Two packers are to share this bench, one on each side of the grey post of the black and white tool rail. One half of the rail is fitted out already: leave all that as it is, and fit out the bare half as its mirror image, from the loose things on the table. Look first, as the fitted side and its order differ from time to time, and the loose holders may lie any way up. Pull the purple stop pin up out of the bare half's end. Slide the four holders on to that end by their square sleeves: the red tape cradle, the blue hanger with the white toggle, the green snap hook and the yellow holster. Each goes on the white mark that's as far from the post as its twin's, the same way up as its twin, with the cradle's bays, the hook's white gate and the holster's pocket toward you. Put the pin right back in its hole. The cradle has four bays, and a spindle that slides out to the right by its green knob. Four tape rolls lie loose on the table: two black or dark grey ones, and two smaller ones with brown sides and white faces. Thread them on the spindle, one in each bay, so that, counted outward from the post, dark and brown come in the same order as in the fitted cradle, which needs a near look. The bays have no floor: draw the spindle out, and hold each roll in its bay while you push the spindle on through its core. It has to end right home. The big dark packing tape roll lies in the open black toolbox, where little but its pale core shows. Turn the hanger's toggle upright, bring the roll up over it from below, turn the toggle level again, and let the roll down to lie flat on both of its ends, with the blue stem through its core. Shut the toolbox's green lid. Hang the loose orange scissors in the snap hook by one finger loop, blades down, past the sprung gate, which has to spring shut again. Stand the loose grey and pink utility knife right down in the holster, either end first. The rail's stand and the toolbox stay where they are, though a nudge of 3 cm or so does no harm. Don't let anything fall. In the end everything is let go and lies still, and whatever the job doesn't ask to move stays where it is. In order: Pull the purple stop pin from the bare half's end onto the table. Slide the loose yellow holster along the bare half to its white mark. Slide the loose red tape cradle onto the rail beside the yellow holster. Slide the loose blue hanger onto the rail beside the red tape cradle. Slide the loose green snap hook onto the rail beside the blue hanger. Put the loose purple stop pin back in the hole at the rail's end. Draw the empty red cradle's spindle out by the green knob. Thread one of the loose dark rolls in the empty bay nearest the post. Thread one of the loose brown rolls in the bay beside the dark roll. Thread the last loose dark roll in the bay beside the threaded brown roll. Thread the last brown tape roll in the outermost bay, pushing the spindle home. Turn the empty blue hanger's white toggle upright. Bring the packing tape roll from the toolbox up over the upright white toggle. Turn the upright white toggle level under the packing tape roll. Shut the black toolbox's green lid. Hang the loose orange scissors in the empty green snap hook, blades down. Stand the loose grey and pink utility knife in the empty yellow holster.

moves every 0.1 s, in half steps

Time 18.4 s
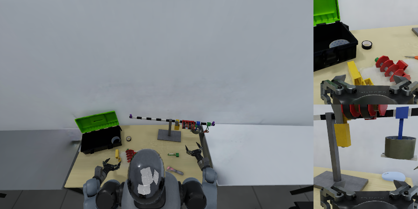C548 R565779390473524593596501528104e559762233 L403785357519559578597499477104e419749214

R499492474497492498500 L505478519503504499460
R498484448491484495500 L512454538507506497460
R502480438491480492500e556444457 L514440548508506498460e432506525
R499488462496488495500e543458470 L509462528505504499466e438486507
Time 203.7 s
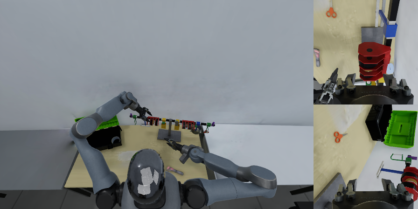C548 R508760384434548558459412525055e624687291 L481726419558581496517493598062e397642341

R489522456483486478500
R487522455483486478500
R485524454481486477500
R485526454481484477500
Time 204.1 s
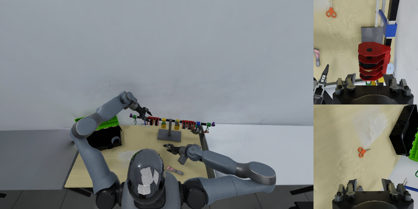C548 R507769372439568541441427534055e623682297 L481726419558581496517493598062e397642341

R487528455483484478500
R489530456481486477500
R487530455481486477500
R486532457482484475500
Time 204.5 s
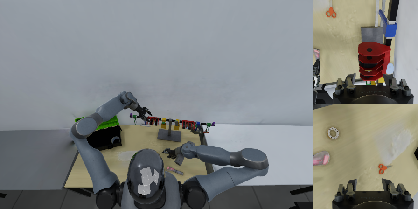C548 R505778360450584521425446538055e617673312 L481726419558581496517493598062e397642341

R488534458482484475500
R489534461481486477500
R489536461481488477500
R488536462481486477500
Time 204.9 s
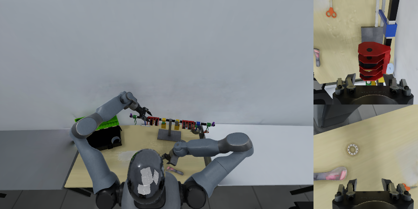C548 R504787348466594501412468536055e604665331 L481726419558581496517493598062e397642341

R487536460481486477500
R488518486491492488500
R488516488492494490500
R489520479488492486500
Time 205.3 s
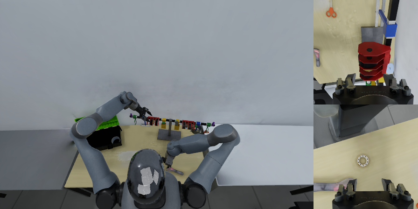C548 R504793340479597488407484533055e592664344 L481726419558581496517493598062e397642341

R486520480489492487500
R488510497496496495500
R491508499498496496500
R490510494496496495500
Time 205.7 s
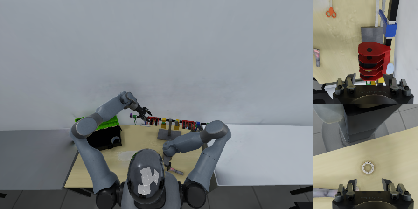C548 R503796336487597481405493529055e583665351 L481726419558581496517493598062e397642341

R487508495496496495500
R488506500498498496500
R489504503498498499500
R490504501498498499500
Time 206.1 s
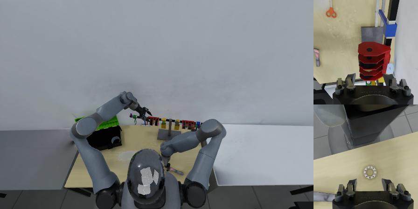C548 R503798333492597477404498527055e578667355 L481726419558581496517493598062e397642341

R490504501499498497500
R489504503499500497500
R488504504498500499500
R489500507
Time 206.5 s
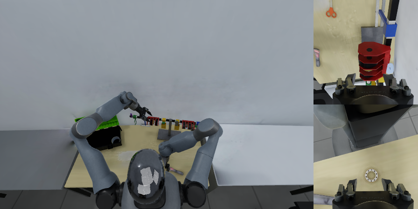C548 R503799332495596474403502525055e575668357 L481726419558581496517493598062e397642341

R489498510
R491496511
R492496509
R492496509
R491496511
R491496511
R492496509
R491496511
R491496511
R491496511
R491496511
R491496511
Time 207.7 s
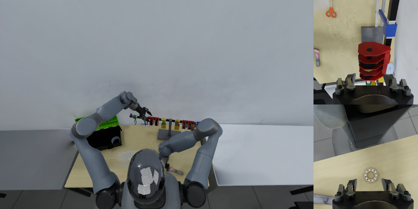C548 R502799332495596474403502525055e575668357 L481726419558581496517493598062e397642341

R493498508
R495498504
R496498502
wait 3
R497522493
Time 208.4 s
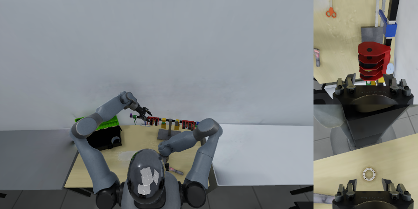C548 R501799333494597475403501526055e575668357 L481726419558581496517493598062e397642341

R495546485
R499546483
R499532490
R499526495
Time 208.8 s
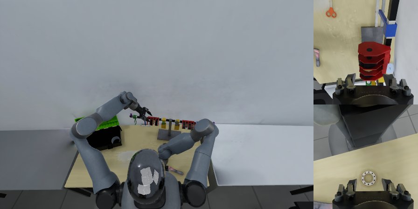C548 R500807330494597475403500526055e572674360 L481726419558581496517493598062e397642341

R500528493
R501518494500500500460
R501506498500500500460
R502502501500500500460
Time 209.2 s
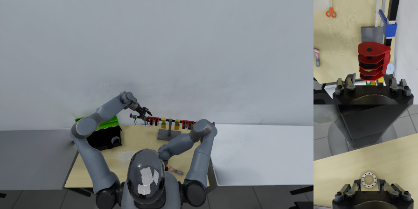C548 R500810329494597475403500526034e571676361 L481726419558581496517493598062e397642341

R503502499500500500467
R502502501500500500466
R500502500501500498467
R501478498
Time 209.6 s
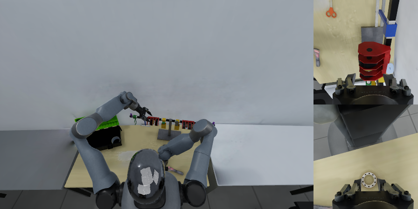C548 R500809330494597475403501526034e571675360 L481726419558581496517493598062e397642341

R501456498
R500444500
R501446498
R501468498
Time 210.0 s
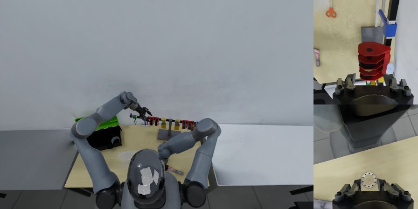C548 R500799330494597476404501526034e574669358 L481726419558581496517493598062e397642341

R499490497
R500500496
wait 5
R498476515503502507490 L504498470494506494493
R495452532506506513490 L509494438490514489493
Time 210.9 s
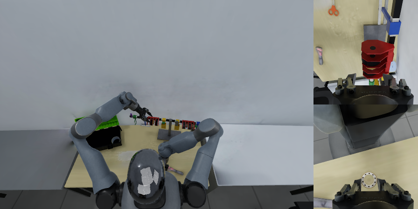C548 R500796332491597477404498527034e577667355 L482726415560580492520495598059e396642341

R492440544507508516490 L509494426488518488500
R493462528504504509490 L508496451493512491500
R494464529506506510490 L504506454493510491500
R493450535506506513490 L503514437491514488500
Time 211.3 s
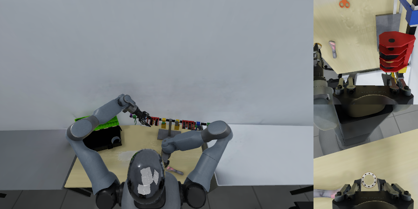C548 R499786338482596481406488531034e586662348 L483725403565574482529498596056e391644339

R491442543507508516490 L503520425489516487500
R494462529506506510490 L503516448493510491500
R496462530507506509490 L502518450494510490500
R493450535506506513490 L499522439492514486500
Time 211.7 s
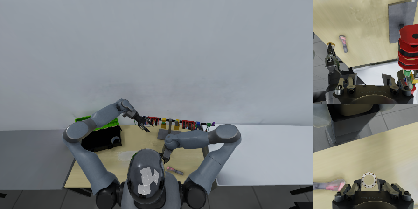C548 R497777345473595485408479534034e594660340 L483728391569567473538499593056e386647338

R491442543507508516490 L496532428490514485500
R495462532506506510490 L501522452494510490500
R496460535507506509490 L503520455496510488500
R493448540506508513490 L506520448496512484500
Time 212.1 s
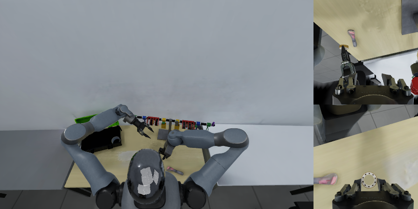C548 R496768351464593490412470537034e600659333 L484732381572559464545498589056e381652337

R492440549509508517490 L504526439492514481500e482526503
R497464533507506509490 L503516460496510488500e493514503
R495462532507506509490 L499510486
R493448540506506513490
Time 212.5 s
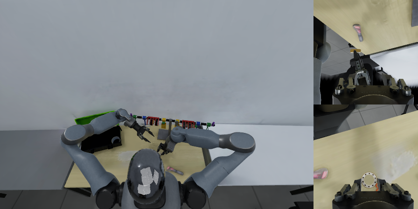C548 R494759358456590496416461539034e604659327 L484734374574553459550497587056e379655338

R493442547507508516490
R497462533506506510490
R498470527505506508490
R496468526505506508490
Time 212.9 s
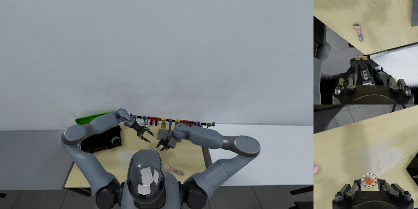C548 R493751364450587500421454541034e607660323 L484734374574553459550497587056e379655338

R496468526505504508490
R497474521503504507490
R498478520501504505490
R497482517502502504490
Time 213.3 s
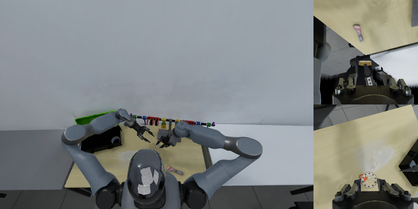C548 R492746367447585503424451542034e609660321 L484734374574553459550497587056e379655338

R499486513502502504490
R498488511
R499486513502502504490
R499486513502502504490
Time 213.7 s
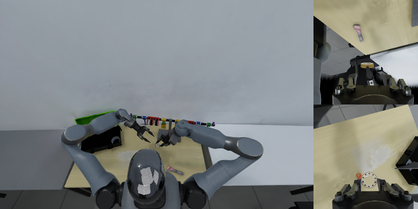C548 R492744368445584504425449542034e609660321 L484734374574553459550497587056e379655338

R498488511
R499492509
R500494507
R500496504
